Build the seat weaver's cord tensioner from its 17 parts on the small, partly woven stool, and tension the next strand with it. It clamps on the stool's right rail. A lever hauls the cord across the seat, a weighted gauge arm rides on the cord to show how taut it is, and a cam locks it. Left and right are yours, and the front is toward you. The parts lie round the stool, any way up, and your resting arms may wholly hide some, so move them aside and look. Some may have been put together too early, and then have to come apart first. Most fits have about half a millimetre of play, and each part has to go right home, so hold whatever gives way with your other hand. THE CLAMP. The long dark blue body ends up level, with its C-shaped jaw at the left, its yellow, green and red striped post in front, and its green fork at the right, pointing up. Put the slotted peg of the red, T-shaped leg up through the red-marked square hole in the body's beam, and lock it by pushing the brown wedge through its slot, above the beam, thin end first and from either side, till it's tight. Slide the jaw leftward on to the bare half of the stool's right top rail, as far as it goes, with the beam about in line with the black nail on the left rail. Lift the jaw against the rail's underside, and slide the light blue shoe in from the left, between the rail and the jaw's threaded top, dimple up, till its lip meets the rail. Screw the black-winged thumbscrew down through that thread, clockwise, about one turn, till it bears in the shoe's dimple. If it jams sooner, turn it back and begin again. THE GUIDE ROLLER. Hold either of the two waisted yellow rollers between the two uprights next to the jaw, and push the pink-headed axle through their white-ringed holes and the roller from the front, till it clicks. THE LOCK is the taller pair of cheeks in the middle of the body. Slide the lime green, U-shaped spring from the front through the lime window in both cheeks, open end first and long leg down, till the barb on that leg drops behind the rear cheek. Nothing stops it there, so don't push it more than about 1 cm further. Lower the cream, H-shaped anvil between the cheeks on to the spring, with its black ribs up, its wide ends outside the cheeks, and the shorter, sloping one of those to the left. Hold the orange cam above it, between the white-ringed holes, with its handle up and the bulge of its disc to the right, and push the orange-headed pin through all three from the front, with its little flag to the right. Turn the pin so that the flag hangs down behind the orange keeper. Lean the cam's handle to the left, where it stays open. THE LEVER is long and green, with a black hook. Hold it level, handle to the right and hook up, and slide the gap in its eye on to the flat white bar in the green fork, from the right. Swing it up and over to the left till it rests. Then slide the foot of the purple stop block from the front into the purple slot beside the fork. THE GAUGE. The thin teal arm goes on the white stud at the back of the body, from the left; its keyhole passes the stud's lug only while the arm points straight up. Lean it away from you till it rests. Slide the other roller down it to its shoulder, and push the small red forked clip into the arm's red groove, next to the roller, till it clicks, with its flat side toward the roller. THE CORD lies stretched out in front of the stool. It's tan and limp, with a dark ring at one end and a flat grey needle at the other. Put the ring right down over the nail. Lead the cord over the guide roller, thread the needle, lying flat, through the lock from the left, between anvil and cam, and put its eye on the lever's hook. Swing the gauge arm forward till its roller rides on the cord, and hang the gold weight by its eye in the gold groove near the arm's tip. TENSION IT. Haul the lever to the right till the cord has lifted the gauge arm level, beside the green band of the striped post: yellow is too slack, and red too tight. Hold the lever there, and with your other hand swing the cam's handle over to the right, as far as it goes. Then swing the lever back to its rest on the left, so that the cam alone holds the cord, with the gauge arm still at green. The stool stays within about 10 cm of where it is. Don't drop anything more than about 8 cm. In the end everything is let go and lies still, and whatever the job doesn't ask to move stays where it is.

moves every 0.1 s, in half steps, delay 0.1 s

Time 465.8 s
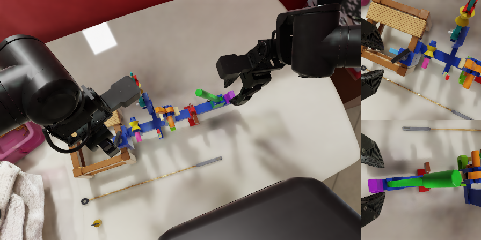C576 R536695321470595493475499597043e616586294 L449676279497600496564499423036e406574240

R555466506502524505500 L457478445497516507500e486440465
R535476505501514503500 L465482467499510508500
R536478506500514504500 L471498465500510506500
R546476503502520507500 L462512455497514507500
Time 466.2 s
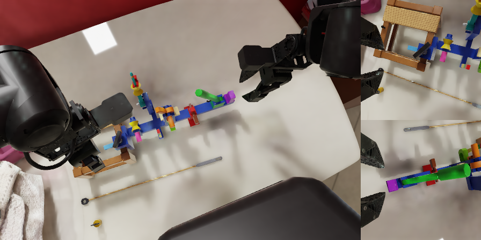C576 R545688321466594498490498599043e628582284 L442672270490599496555502416037e403565234

R560474506502524505500 L459518439495514507500e487478467
R540482502501516503500 L475510460497510503500e496468481
R538482506502516505500 L471518463498508506500
R546478503502518507500 L467532464500510506500
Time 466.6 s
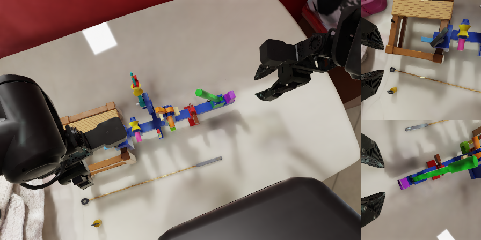C576 R555684322463593504503497600043e635581275 L435675261486599495547502412037e401563230

R561476504500524504500 L467544447493512506500
R540482502501516503500 L481530460495506502500e500494496
R539484504503516503500 L485538466497506503500e503494503
R550480504502520505500 L474546473498508506500
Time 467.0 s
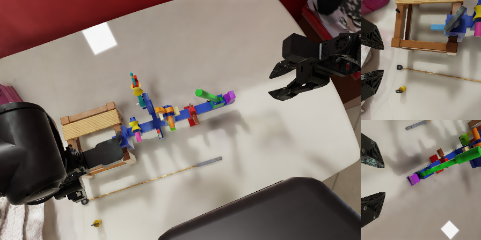C576 R564681322461592509516497599043e641580264 L430683253482598494541502409037e400565228

R561478504502522507500 L475558458494508504500
R541484505500516504500 L484540468497506501500
R542486503501516503500 L487544472497504501500
R547482505502520505500 L486558475497506501500e505526515
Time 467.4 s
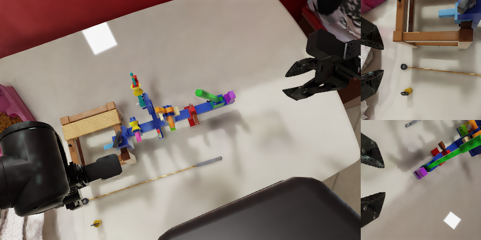C576 R573678322460591514527498596043e645579255 L426691248479598493537501407037e399568228

R559480503502524507500 L483568468495506502500e507534520
R541486505503516503500 L486546475
R541488505501516503500 L490548481497502503500
R545488505500518504500 L488562487499504502500
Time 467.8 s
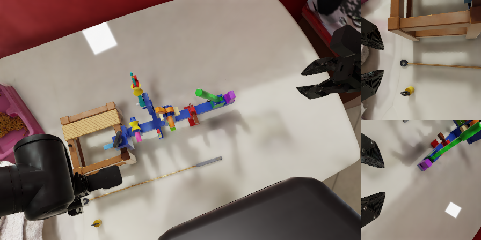C576 R582675322459589520541498591043e647579245 L423703244477597493533501406037e400575231

R555488506502522505500 L487568478497504501500
R538490506502516505500 L491548479
R525504507501512503500 L494540489
R516514508501510503500 L493540495499502502500
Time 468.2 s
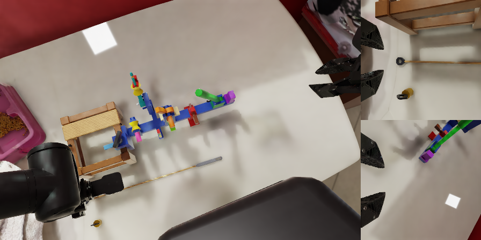C576 R590673323459588525550499586043e648579239 L421713241476597492531500405037e401581233

R512516507499508502500 L494538493
R510512506500508500500 L498532495
R508510507 L496524499
R505508504499504502500 L496518499
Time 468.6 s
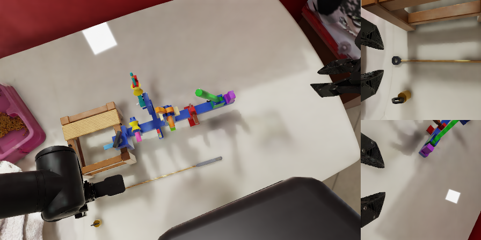C576 R592676324459587528555499583043e648579239 L420720240475597492530500405037e402586235

R505508504 L498516499
R505508504502504501500 L498516499
R505508504 L498516499
R506506502500504500500 L498516499
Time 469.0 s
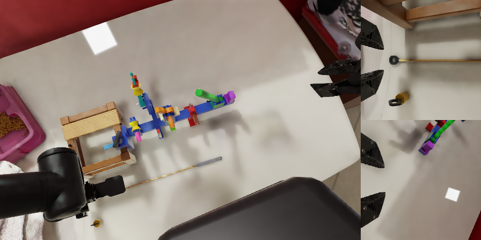C576 R593677325459587529557500582043e648579239 L420723239475597492530500405037e403588235

R505504504 L498510499
R503502503 L499504502
hold
hold
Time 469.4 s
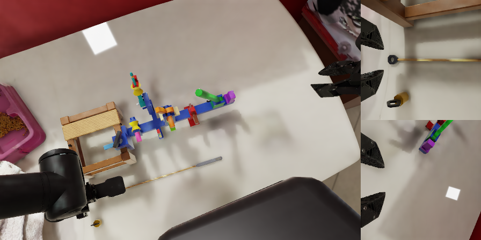C576 R594678325460587529559500581043e648580239 L419724239475597492530500405037e404590236

hold
L496524500500502500500
L490548498
L489548489
L489538489
L494524493
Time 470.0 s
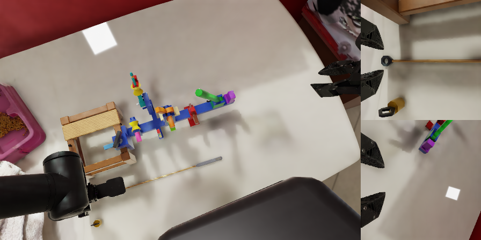C576 R594678325460587529559500581043e648580239 L418732239475597492529500404037e405594236

L495514496
L498510499
L498508499
L499504497
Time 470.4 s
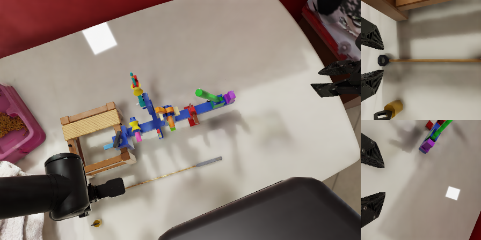C576 R594678325460587529559500581043e648580239 L417735239475597492529500404037e406596237

hold
L500500500500500500462
L500500500500500500462
L500500500500500500472
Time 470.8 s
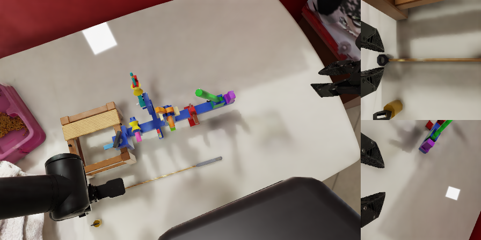C576 R594678325460587529559500581043e648580239 L417735239475597492529500404020e406596237

L500500500500500500480
L500500500500500500480
L500500500500500500480
L500480500
L500460500
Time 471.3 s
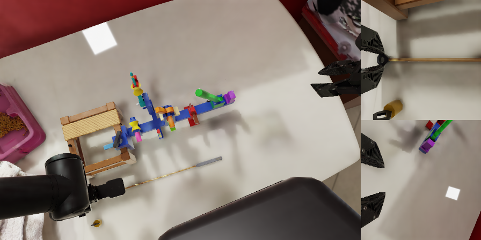C576 R594678325460587529559500581043e648580239 L417734238475597492529499404020e405595236

L497448503
L497446503
L497466503
L499486504
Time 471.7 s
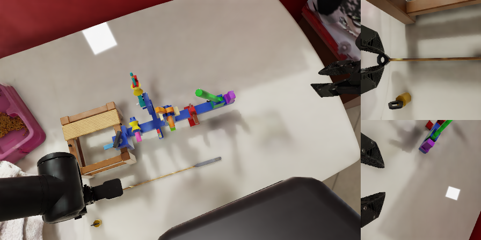C576 R594678325460587529559500581043e648580239 L417726238475597492529499404020e403590235

L497498501
hold
hold
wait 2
L497454507
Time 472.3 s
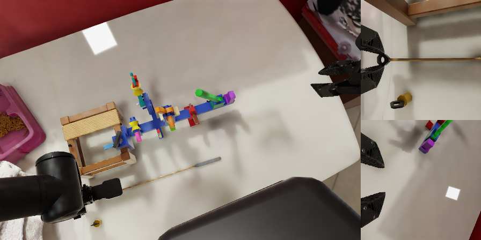C576 R594678325460587529559500581043e648580239 L417725238475597492529499404020e402586234

L496410516500504500490
L496394544503510497490
L495400558503512497490
L490410576505514498490
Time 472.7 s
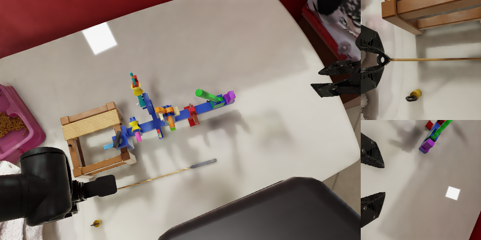C576 R594678325460587529559500581043e648580239 L417707243477597492525498403020e401573232

L490420586505518498490
L489440584503516499490
L489458577503514499490
L489466573503514499490
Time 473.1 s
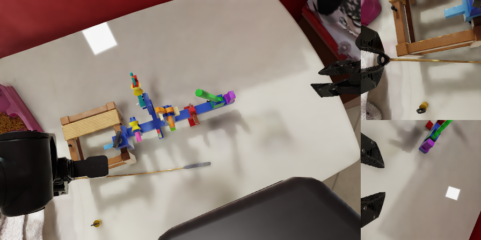C576 R594678325460587529559500581043e648580239 L415695259478598496513499401020e404560233

L489476573503514499490
L490484576503514499490
L490490569501512498490
L493494547501508498490e501504503
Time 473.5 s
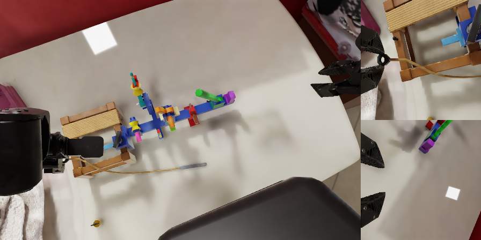C576 R594678325460587529559500581043e648580239 L414692271480598498505499400020e407556235

L496510533503506499490e496518505
L503526520501504498490
L502528518498506499490
L502524516
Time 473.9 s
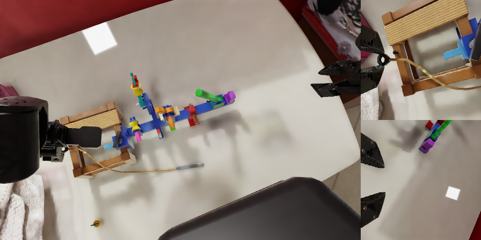C576 R594678325460587529559500581043e648580239 L413694278480598500501500400020e407558237

L501520513
L504516512501504498490
L505514510e496516500
L503514508
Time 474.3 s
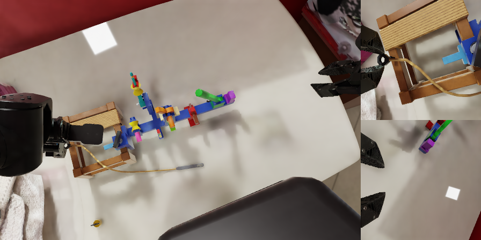C576 R594678325460587529559500581043e648580239 L413697281480598501498500400020e408561240

L503510503
L502510501
L504512501
L504510501
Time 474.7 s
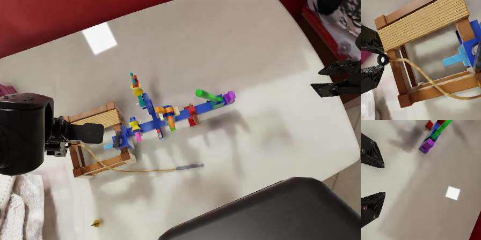C576 R594678325460587529559500581043e648580239 L412699281480598501498500400020e408563240

L506504502
L504502501
L504502501
L504502500
L504502500
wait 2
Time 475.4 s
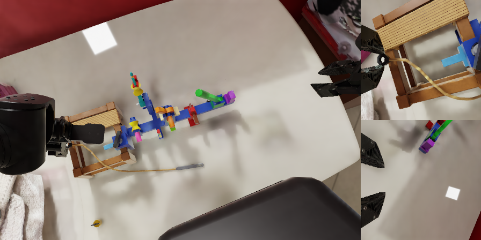C576 R594678325460587529559500581043e648580239 L413700282481598501498500400020e408564240

hold
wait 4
L500506500
L500512500501500498490
L500508500
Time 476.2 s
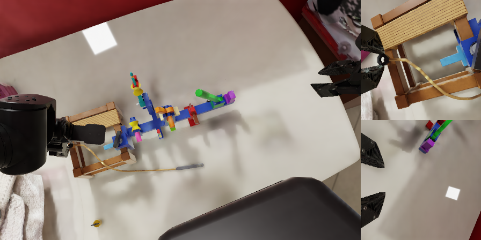C576 R594678325460587529559500581043e648580239 L413701282481598501498500400020e408565241

L498510499
L498512499501500498490
L498510499
L498510499
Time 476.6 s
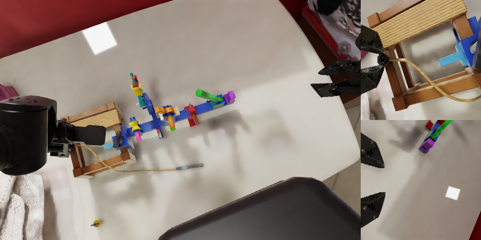C576 R594678325460587529559500581043e648580239 L413703282482598501497501400020e408566241

L498514499
L498510499501500498490
hold
L496500500
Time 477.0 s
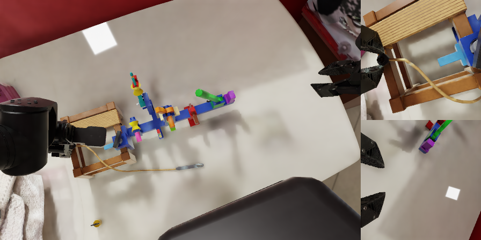C576 R594678325460587529559500581043e648580239 L414705282483599502497501400020e407567241

L496500500
L496500499
hold
hold
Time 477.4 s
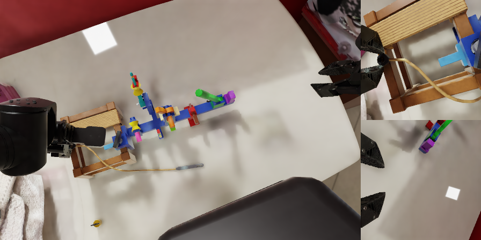C576 R594678325460587529559500581043e648580239 L413705281483599502497501400020e407567241

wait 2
L500500500500500500515
L500500500500500500515
L499500502500500500513
L500498506502500501507
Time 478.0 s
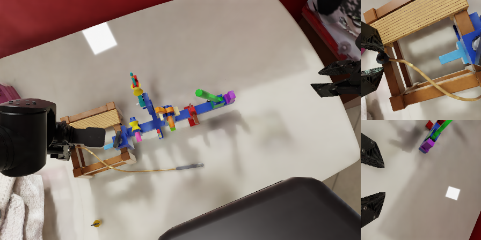C576 R594678325460587529559500581043e648580239 L413705280483599501498500400031e407568240

L499498508
L499498508
L499498508
L499498508
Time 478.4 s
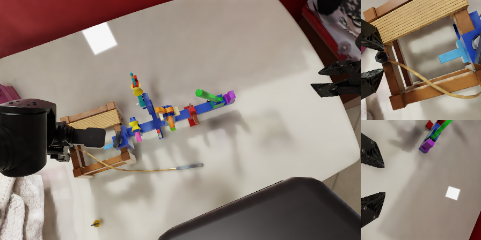C576 R594678325460587529559500581043e648580239 L413705280483599501498500400033e407567240

L503478510
L505458508
L508438501
L508430497
L505454498
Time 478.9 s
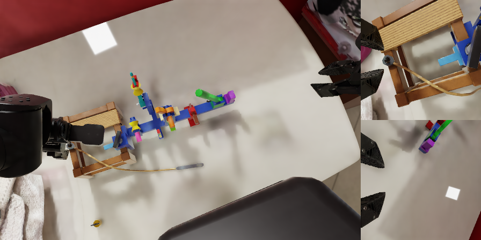C576 R594678325460587529559500581043e648580239 L415694281483599502497501400034e407561238

L501484498
L498500493
L498502493
L500502494
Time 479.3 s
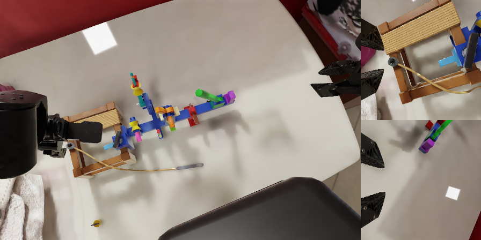C576 R594678325460587529559500581043e648580239 L415692282483598502497502400034e407558236

L500502496
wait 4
L523466496500498496495
L546430492500496489495
L560434500502496488500
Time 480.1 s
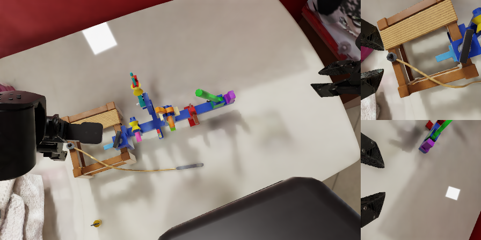C576 R594678325460587529559500581043e648580239 L418689279485599500499500400033e406556235

L566458500504496489500
L567474492502496490500
L569482492502496490500
L571488493502498488500
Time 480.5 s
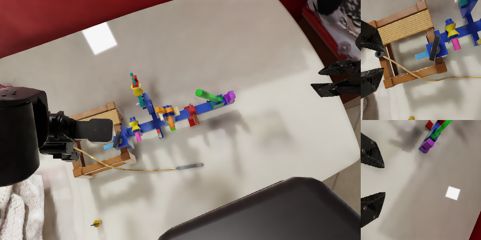C576 R594678325460587529559500581043e648580239 L431681278493600500503501400030e406552232

L573494489502498488500
L572502487502496490500
L576506486502496490500
L574510486500498489500
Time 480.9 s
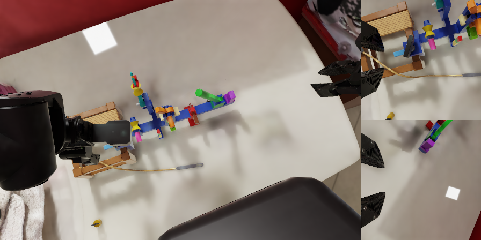C576 R594678325460587529559500581043e648580239 L446680275502600502507502400030e407554234

L572516487500500489500
L572520487499498491500
L570522484499498491500
L569528488500498489500
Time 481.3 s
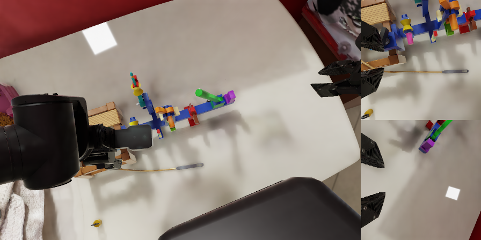C576 R594678325460587529559500581043e648580239 L460684273509600502510502400030e408559239

L566534485500498489500
L563534486499498491500
L563540486499498491500
L561546487501498492500
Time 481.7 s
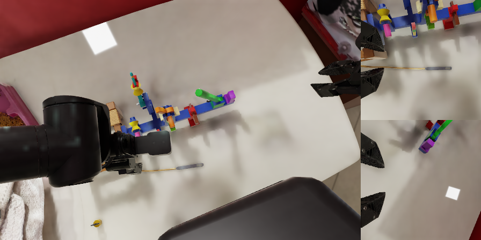C576 R594678325460587529559500581043e648580239 L473691271515599503512501401030e411567245

L558548484499498491500
L554552487498498493500
L549556489498498493500
L548556486498498493500
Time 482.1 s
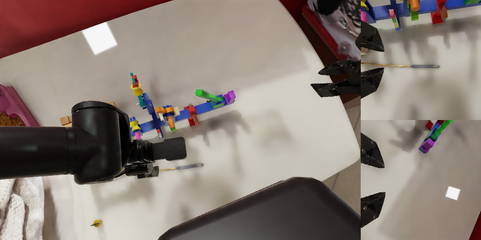C576 R594678325460587529559500581043e648580239 L482699269520598504514501401030e415576250

L541560488500498494500
L540564490500498496500
L532562489498498495500
L523540492
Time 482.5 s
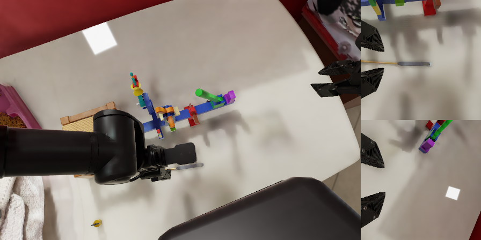C576 R594678325460587529559500581043e648580239 L491713268524597505516501401030e419588253

L511534494
L513534499
L512534496
L510526495
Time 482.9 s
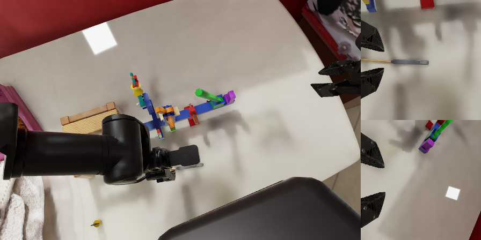C576 R594678325460587529559500581043e648580239 L493719267525597504516500401030e422594254

L508522497
L507518498
L507516498
L506514500
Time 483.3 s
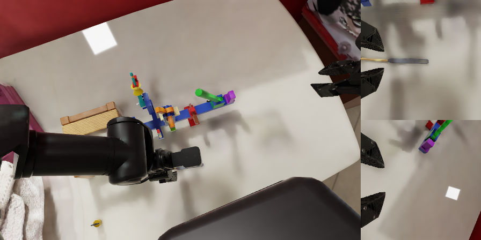C576 R594678325460587529559500581043e648580239 L494722267525597504516500401030e423597255

L506516500501500498500
L505514498
L504508495
L503502499
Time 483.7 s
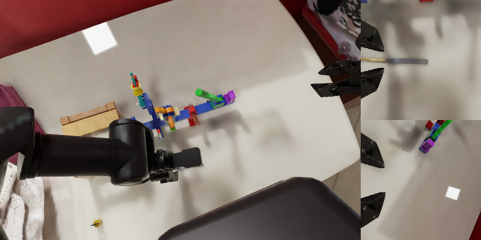C576 R594678325460587529559500581043e648580239 L494725266525597504517500401030e424599255

hold
hold
L508524501500502500500
L512548502500506500500
L510550495
